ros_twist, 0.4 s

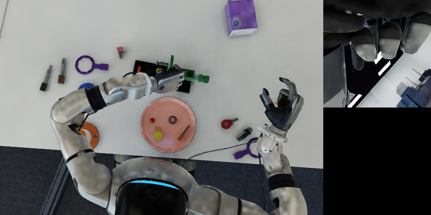R 302 -276 269, 80 57 -20, -58 62 -53, 37, tips -14 -72 126, -14 -122 125, -1 -82 78, 13 -84 74, 29 -88 66. L 337 -7 142, 52 5 -85, -3 -100 -8, 21, tips 21 74 132, 19 107 131, 20 80 83, 32 82 74, 44 86 63. Camera 132 -11 899, 12 2 -99, 13 -99 0

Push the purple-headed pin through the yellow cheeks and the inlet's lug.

right_twist: {linear: {x: 0.000, y: 0.000, z: 0.000}, angular: {x: 0.00, y: 0.00, z: 0.00}}
right_gripper: {position: 0.040}
right_thumb: {thumb_x: 0.000, thumb_y: 0.000, thumb_z: 0.000}
right_index: {index_x: 0.000, index_y: 0.000, index_z: 0.000}
right_middle: {middle_x: 0.000, middle_y: 0.000, middle_z: 0.000}
right_ring: {ring_x: 0.000, ring_y: 0.000, ring_z: 0.000}
right_little: {little_x: 0.000, little_y: 0.000, little_z: 0.000}
left_twist: {linear: {x: 0.010, y: 0.001, z: -0.018}, angular: {x: 0.00, y: 0.00, z: 0.00}}
left_gripper: {position: 0.018}
left_thumb: {thumb_x: 0.000, thumb_y: 0.000, thumb_z: 0.000}
left_index: {index_x: 0.000, index_y: 0.000, index_z: 0.000}
left_middle: {middle_x: 0.000, middle_y: 0.000, middle_z: 0.000}
left_ring: {ring_x: 0.000, ring_y: 0.000, ring_z: 0.000}
left_little: {little_x: 0.000, little_y: 0.000, little_z: 0.000}
